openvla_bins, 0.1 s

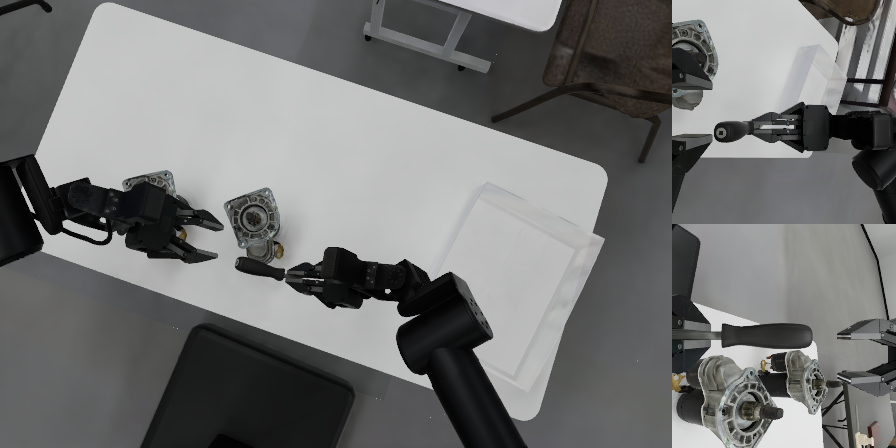R -68 93 928, -85 0 53, 16 -95 26, 8. L -197 27 850, 76 28 59, -14 95 -26, 40. Camera 1156, 0 -10 -99

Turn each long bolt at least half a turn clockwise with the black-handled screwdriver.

127 127 128 128 127 128 0 130 130 129 128 128 129 95
